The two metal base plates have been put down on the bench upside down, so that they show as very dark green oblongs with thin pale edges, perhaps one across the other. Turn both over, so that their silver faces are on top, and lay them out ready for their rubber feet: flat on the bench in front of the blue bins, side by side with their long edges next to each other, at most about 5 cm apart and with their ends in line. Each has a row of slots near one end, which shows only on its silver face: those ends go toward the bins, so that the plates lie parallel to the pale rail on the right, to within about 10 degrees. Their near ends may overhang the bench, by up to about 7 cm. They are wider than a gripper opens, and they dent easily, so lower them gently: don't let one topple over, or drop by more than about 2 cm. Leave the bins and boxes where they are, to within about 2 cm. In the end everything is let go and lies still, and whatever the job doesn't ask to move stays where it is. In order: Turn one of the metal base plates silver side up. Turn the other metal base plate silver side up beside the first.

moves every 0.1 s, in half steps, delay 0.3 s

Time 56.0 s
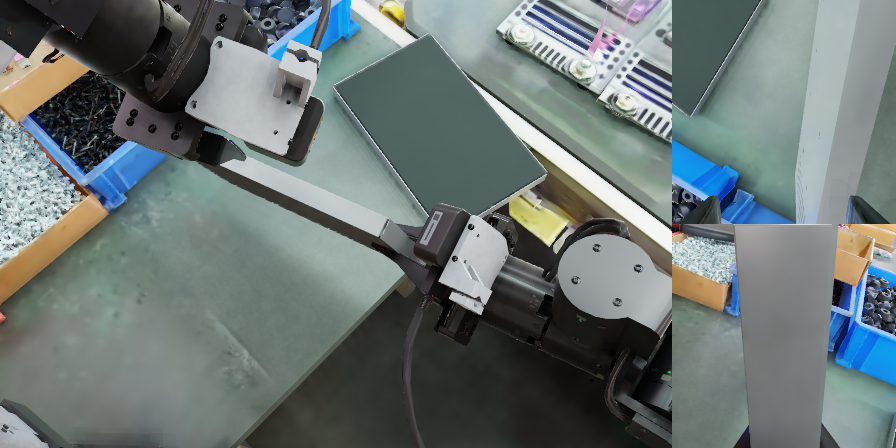C567 R499628306417521552547475585016 L477610324531594516469526409046

R510524496532504451490 L521522575489438486488
R512524497534506448490 L521526577489436486492
R512526497534506448490 L521528579489436486489
R514526497536504448490 L522530581489436486493
R514526499536504448490 L520532581491436486489
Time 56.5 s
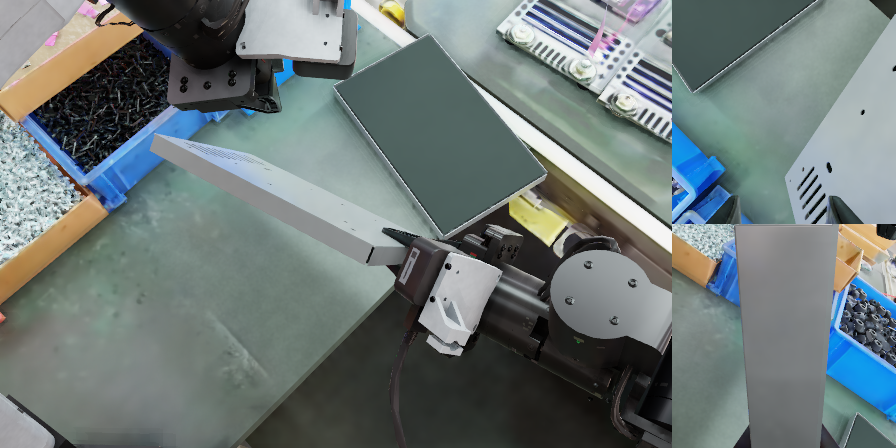C567 R499627304421525556540451578016 L480614335531594518499519402031

R514524499536502450490 L518532581491434486493
R514524499536500450490 L516532583491434488490
R514524497538498450490 L514532585493434488494
R514528497538496450490 L512532586494436490494
R514532497538494452490 L510534582494436490500
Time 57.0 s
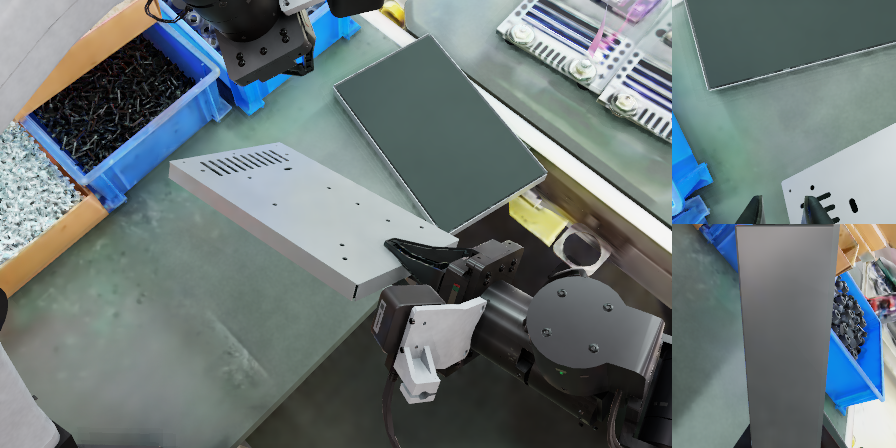C567 R501630302429531563522425562016 L485620347531593522537509408013

R514540497536492450490 L505526570496446494494
R516548495536490450490 L499522558498456496500
R516566493534488448490 L494512542500470498500
R514580493534488448490 L491508532502480500500
R510592498524492459490 L489508526502486502500
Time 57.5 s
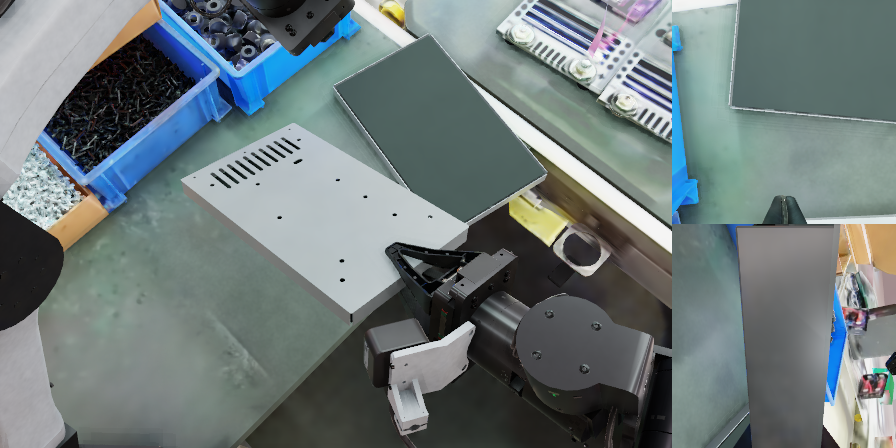C567 R501631302433531567500409542016 L489626358529592526564502423000

R506594500515494471490 L489510525502488502500
R504588504509498484490 L489510525502490504500
R500578504506500494490 L489510525502490504500
R500560504504500498506 L489510521502492504500
R502542504 L493508512
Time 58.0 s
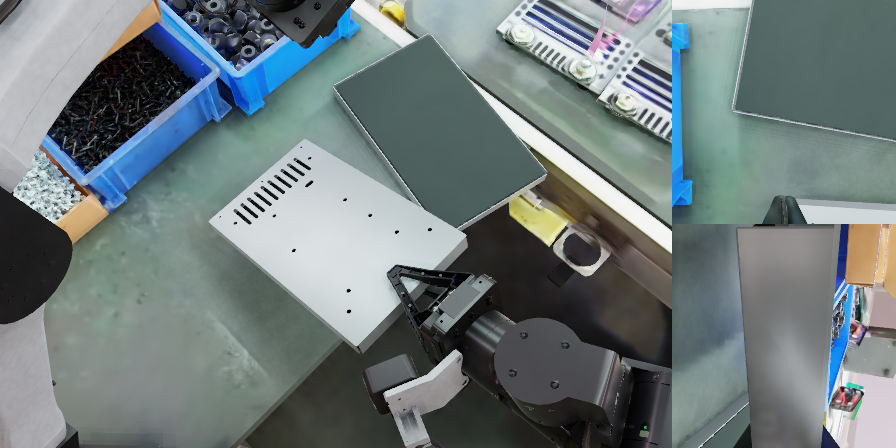C567 R502644301436537567478407529016 L489626359529592527568500426000

R508546500494502492514 L496502506
R512558495485502485514
R516578493477500473527
R518600491466500463519
R522618491462500456524
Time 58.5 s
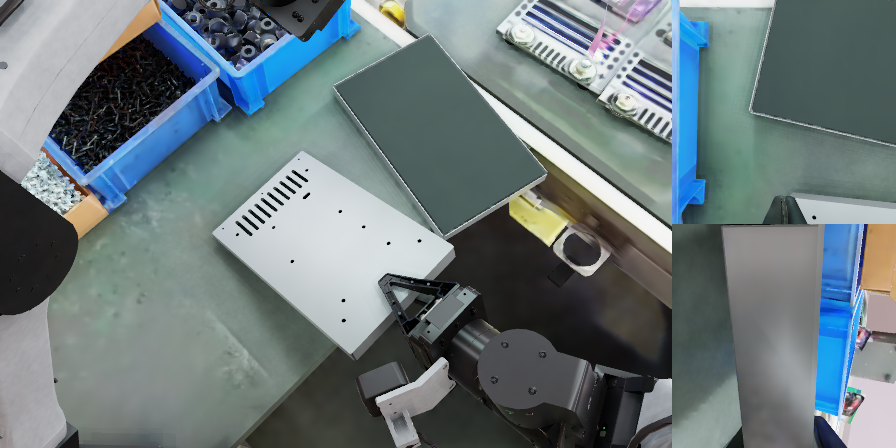C567 R500651302435533568479406526029 L487627362526592529571502429000

R527628487460500452515
R533632483462500452519
R537628480464500454511
R539614478470500459511
R541602478472500465506
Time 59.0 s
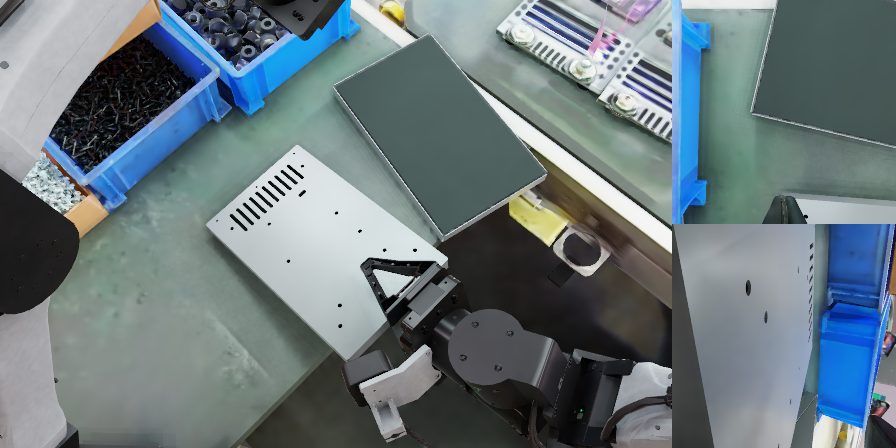C567 R498658304438545564472411536067 L487627362526592529571502429000

R545580472477502469500
R549564468477502471500
R558548459479502469500
R564536455479502471500
R566538451479500469500
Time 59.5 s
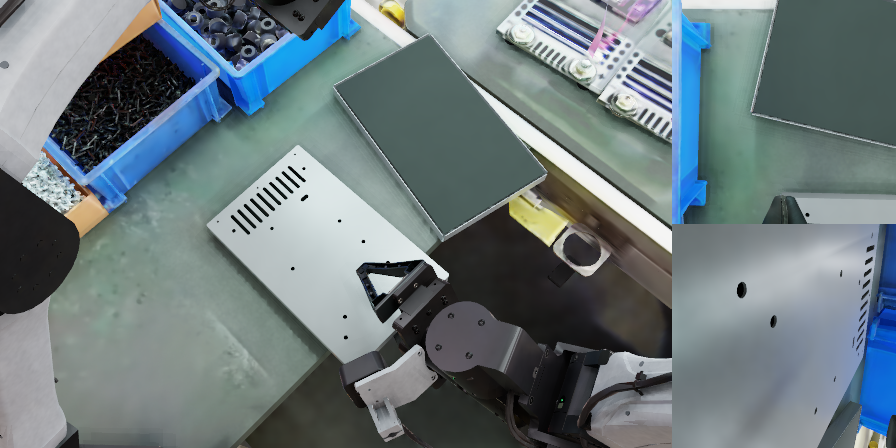C567 R498664303441553561466415541078 L487627362526592529571502429000

R570556453478502465500
R568576459478502461500
R568582463478502459500
R567578465480502461500
R567572465480502463500
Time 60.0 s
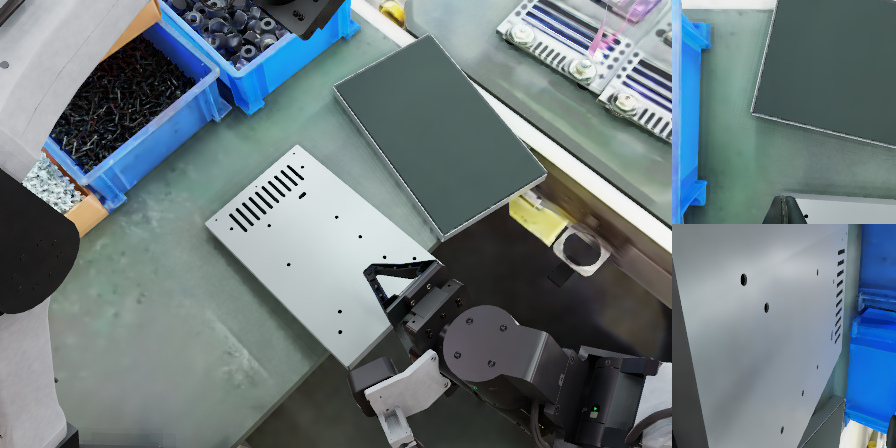C567 R500656300439552559468415542078 L487627362526592529571502429000

R566572463480502463500
R568576463480502461500
R568578463480502459500
R567582467482502459500
R563586471482502459500
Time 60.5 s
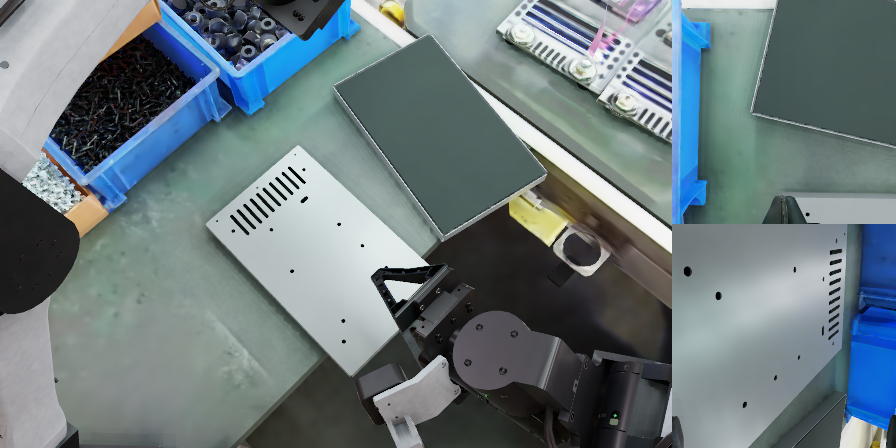C567 R502654298439554558468416543078 L487627362526592529571502429000

R559588475482502461500
R557586475482502463500
R555584476482502463500
R557584475482502463500
R553580478484502465500
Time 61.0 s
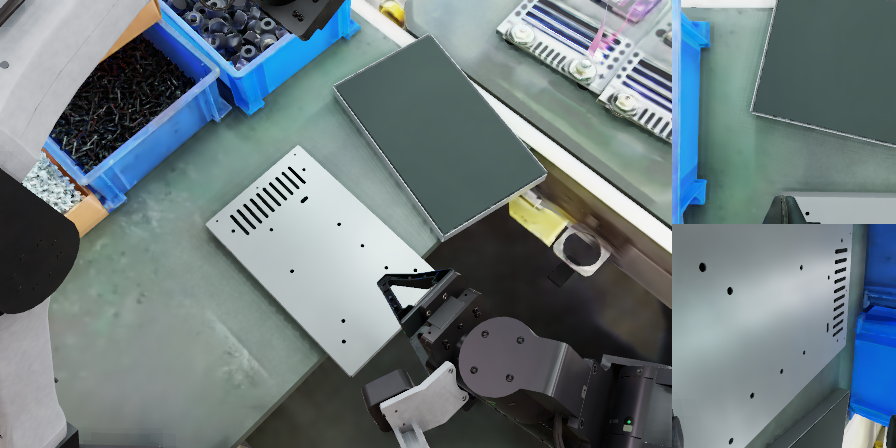C567 R503654296440555558466417544078 L487627362526592529571502429000

R547570480487502469500
R537552484491500474500
R528534491493500482500
R520520495495500486500
R514514495498500490500
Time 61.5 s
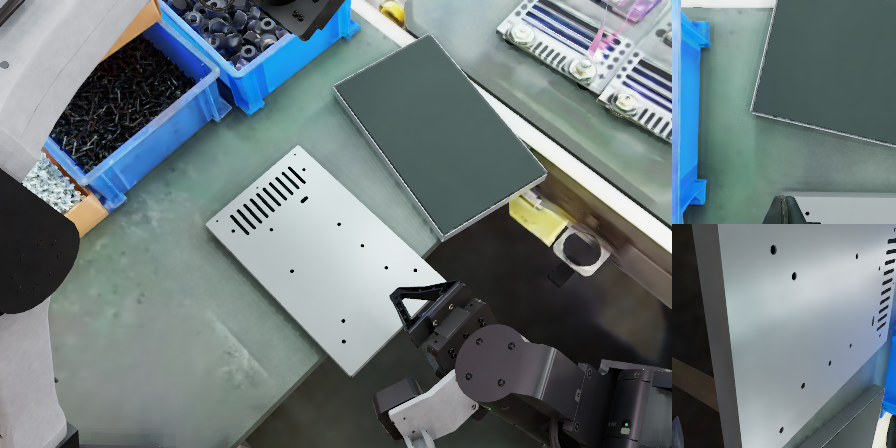C567 R508662294446564555458423549078 L487627362526592529571502429000

R508506498
hold
R498496502
R496494502
R494494502
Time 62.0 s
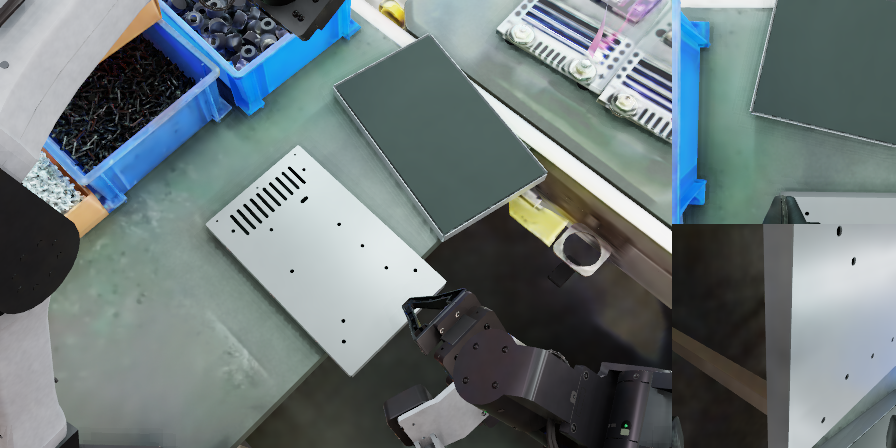C567 R511665293451569554454427551078 L487627362526592529571502429000

R494494502
R494494502
R494494502
R494494502
R494494502
R494494502
R494494502
R494494502
R496496502
R498498500
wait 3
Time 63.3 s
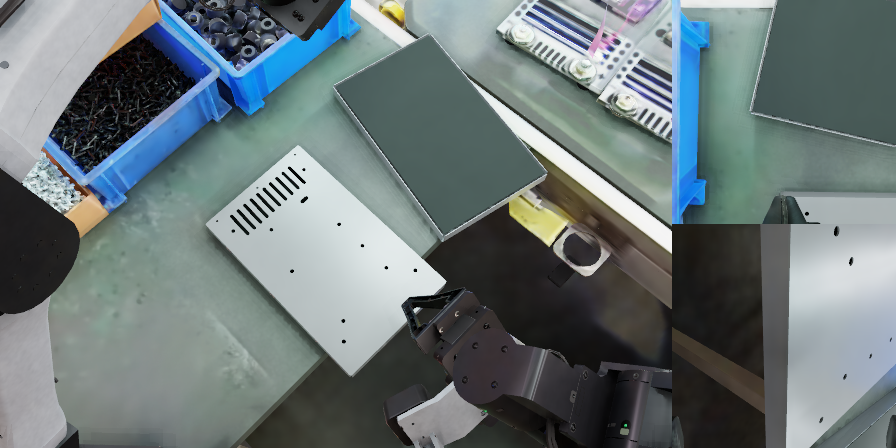C567 R510664293451568554454427550078 L487627362526592529571502429000

L502512506502502500500
L503524512504504502500
L505548526508508504500
L508572540510510506500
L508572544512510505500
L508576554514512505500
L507576558518512505500
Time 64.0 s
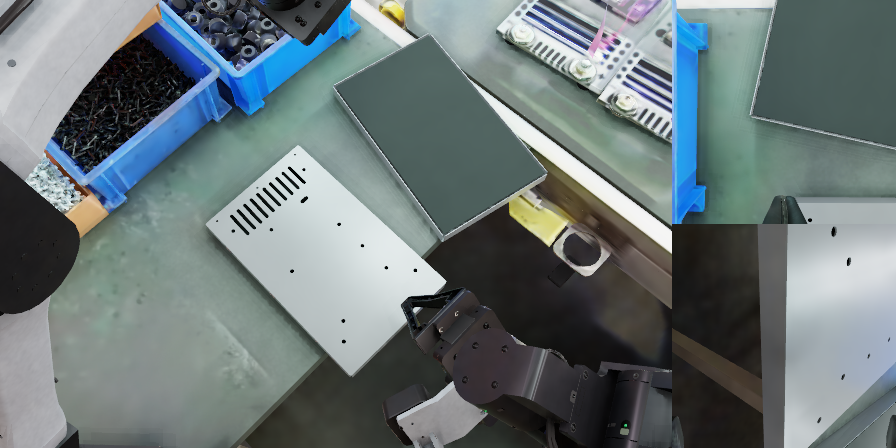C567 R510664294450568554454427550078 L488630363526592529570503428000

L505578562520512507500
L500558550518508505500
L502560552518508505500
L502562554518510505500
L503576560518510507500
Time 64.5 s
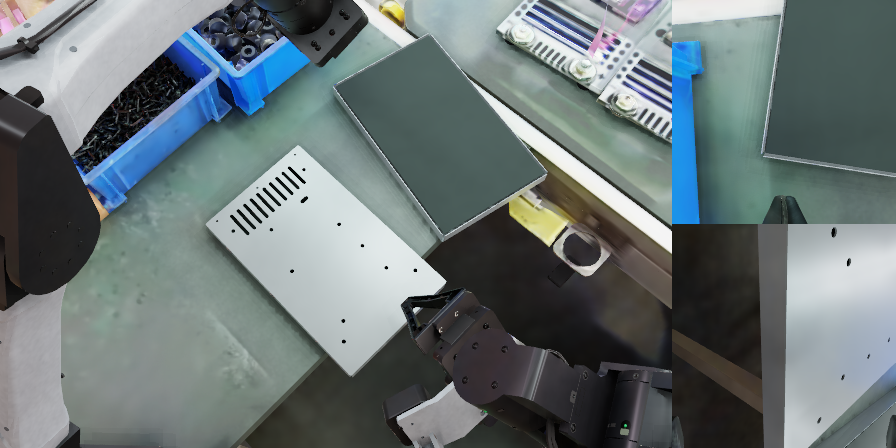C567 R510664293450568554454427550078 L490645369526592531564508424000

L498564546514508507500
L502566542512506507500
L506564542512506505500
L508554540512504503500
L510558538510502504500
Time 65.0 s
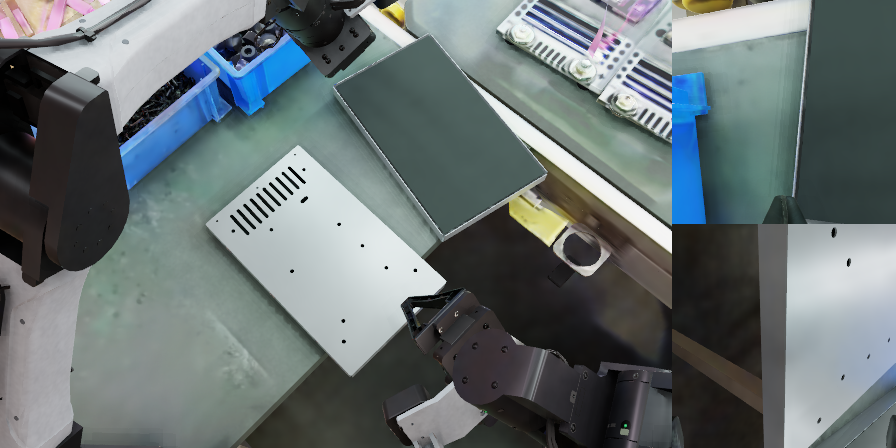C567 R510664293450568554454427550078 L492658377526590535559514421000

L516552539510500502500
L518544539510500502500
L518540535510500502500
L511526528508500502500
L507526522508500502500
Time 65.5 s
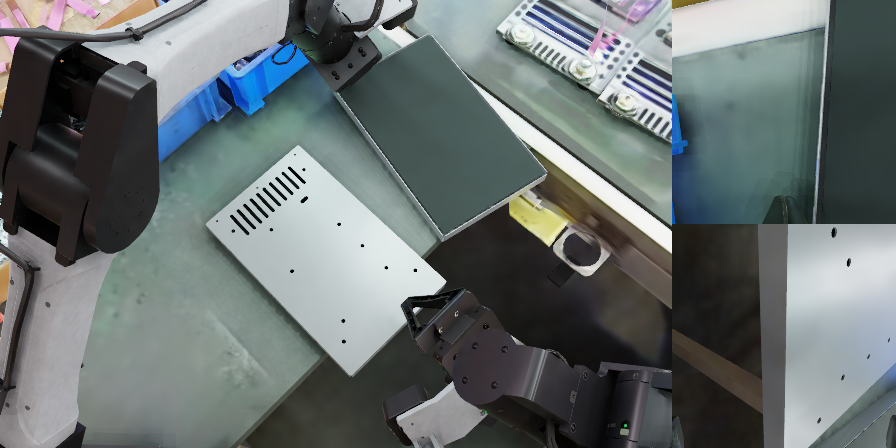C567 R510664293450568554454427550078 L495672382525590536557516420000

L504526510
L502526500
L511524483
L519520467
L528520449
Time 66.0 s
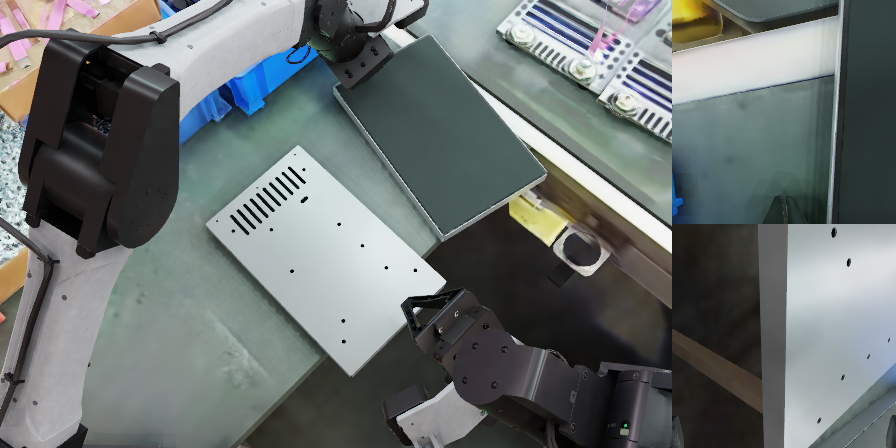C567 R510664293450568554454427550078 L498673384527588538557518420000

L537520430496498504500
L535522430492498504500
L531522431490500504500
L520506445488500505500
L506492456488500505500
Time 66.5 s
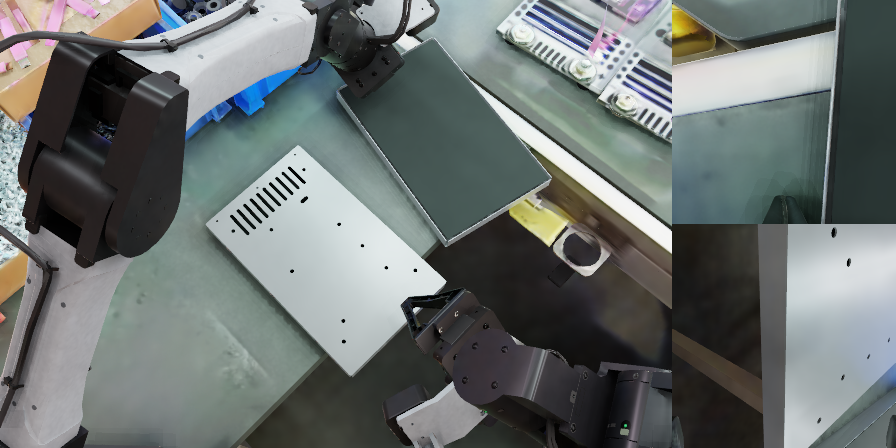C567 R510664293450568554454427550078 L501673382526586544558522422000

L494464456488500505500
L486434453488500503500
L486428457490502502500
L476422451496500498500
L464424444498498496500
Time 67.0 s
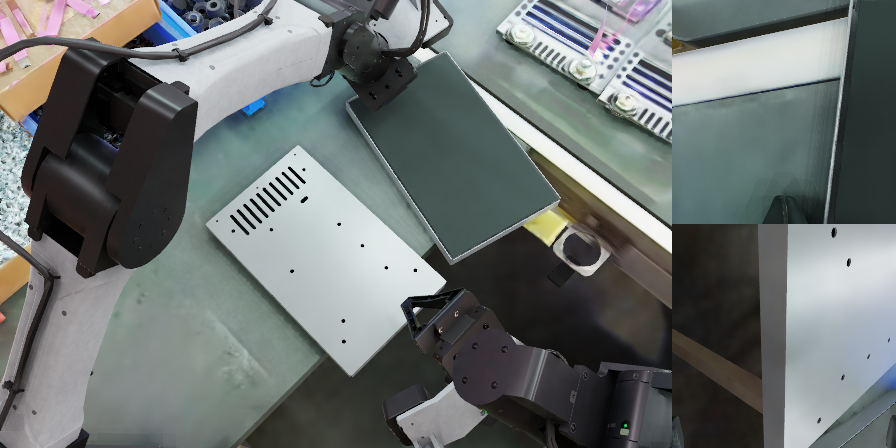C567 R510664293450568554454427550078 L503672377523588540558521421000

L453432438
R504500506 L449436440500496494500
R508500510500502500500 L447440440502496492500
R513500513 L441446439502494492500
R511498512 L458452464504494492500
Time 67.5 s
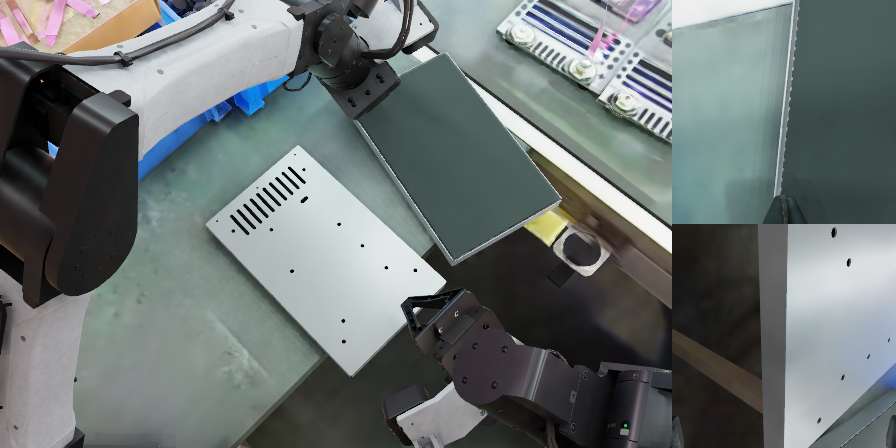C567 R510664293450568554454427550078 L497662366523590536557517420000

R517496521500504502500 L459450470506494492500
R525496529500506504500 L456454462504494492500
R534496537500508504500 L441458443502494492500
R523496527 L456460458504494492500
R523494531500502504500 L456458460504494492500
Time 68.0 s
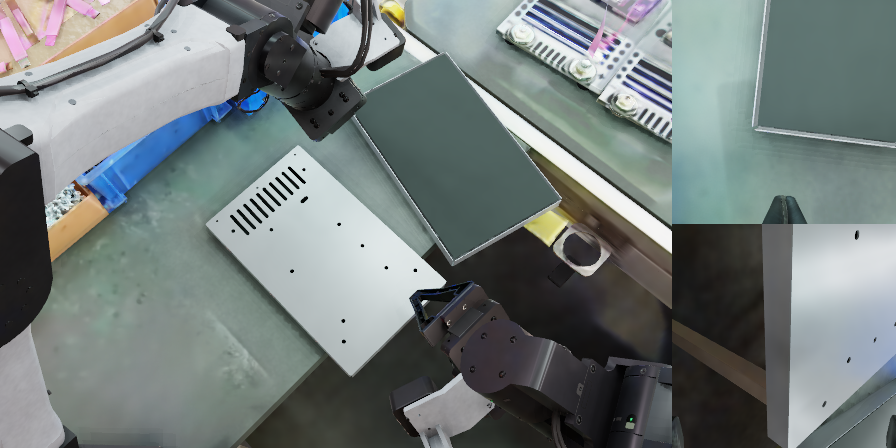C567 R513665296453568556455427551078 L488656356524590535559515421000

R532494539500504504500 L452462454502494494500
R544494550500508504500 L439464439498494494500
R530494535 L452468452500494496500
R525494533500500504500 L452468452500494496500
R530496537500500504500 L450474444498496496500
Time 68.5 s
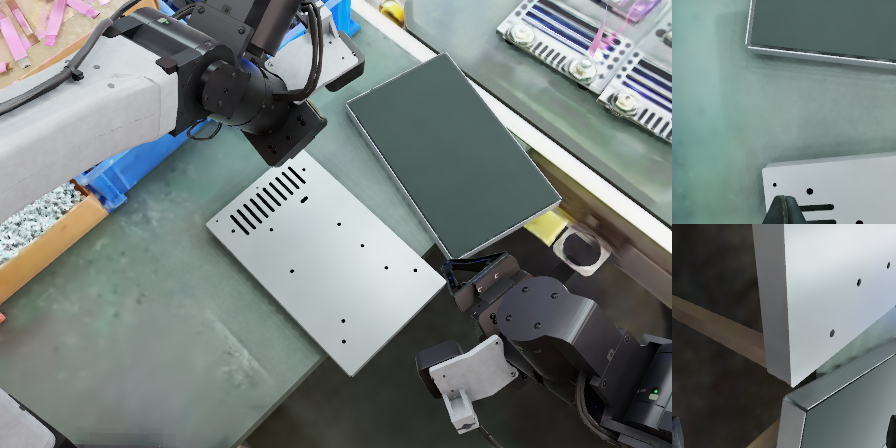C567 R523665306459568561460427555078 L477650346526590535561513422000

R540496548500504504500 L435476431496494496500
R528496535 L450476446498496496500
R521498531500498504500 L452474444498496496500
R521498531500498504500 L449478440
R532496541500502504500 L437480427494498498500
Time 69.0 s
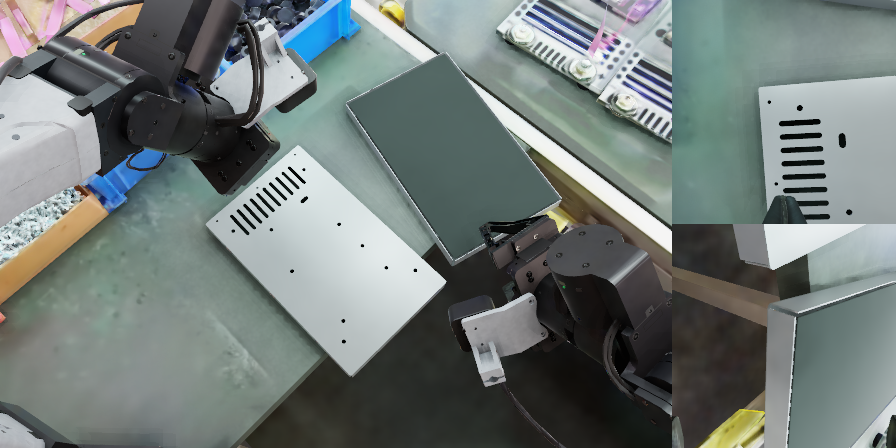C567 R531665314463568564465426558078 L469645337527590536564511424000

R519492533 L449484442
R505488526502496504500 L451484440496500498500
R497486522504494506500 L449488434494500500500
R497484526504496506500 L439486425492500500500
R497482524504496506500 L451486440
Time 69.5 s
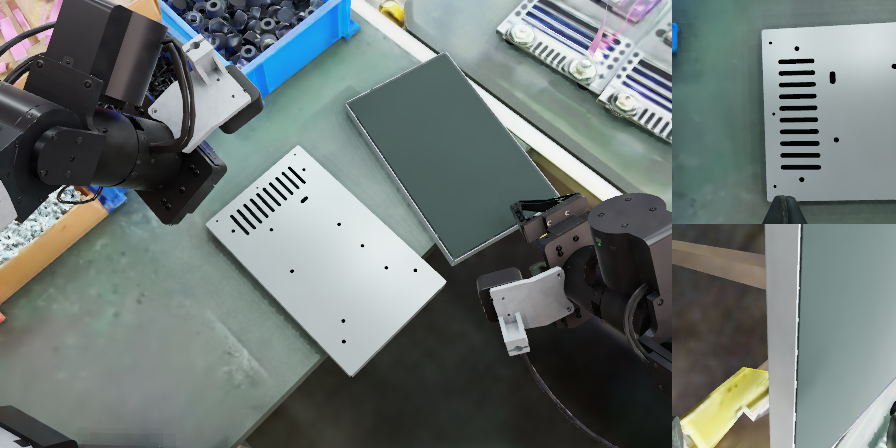C567 R539667319466569564468427561078 L460638328528589537567509426000

R493482518504496506500 L453490436494502498500
R489480517504496506500 L449494430492502500500
R489482515504496506500 L440490421492500498500
R491482514504496504500 L457490436494502498500
R491484514504496504500 L463496438492504498500
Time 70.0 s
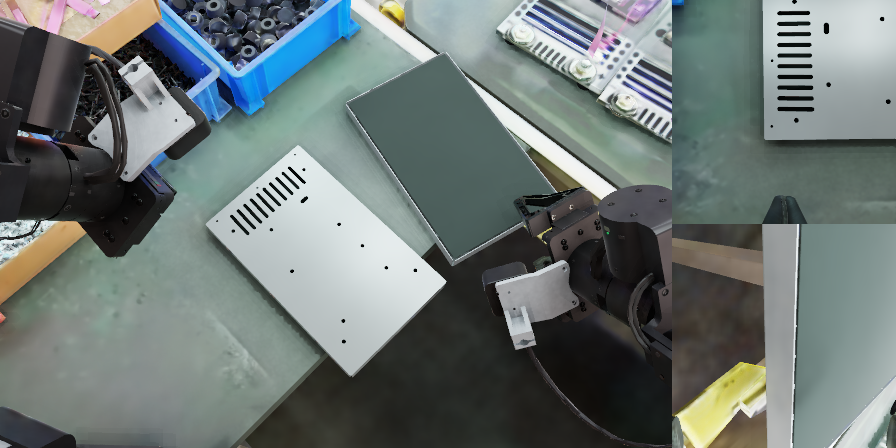C567 R540667321466569564467427560078 L450634319528589536569507428000

R492486510 L467502441490506500500
R494494504 L465500443492504500500
L472496447494504498500
L480496453496506498500
L484496461496506498500
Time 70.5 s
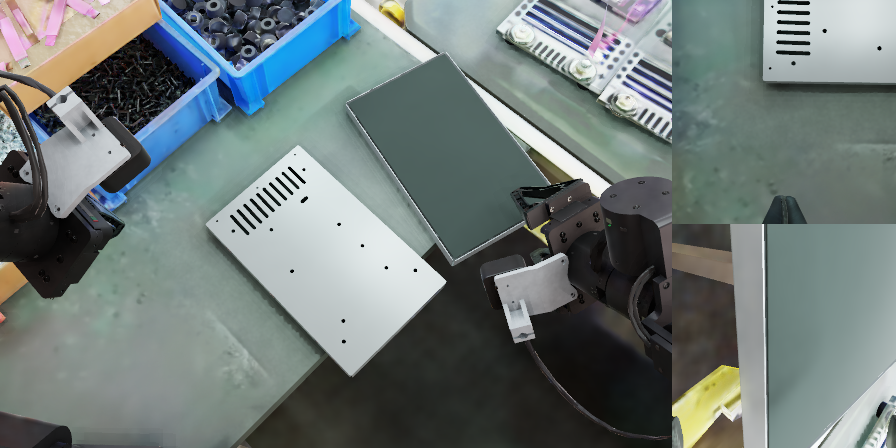C567 R539665323464567565468426558078 L441630310528589535571505430000

L489496468498506498500
L491494472
L491492476
L491490478
L491488478
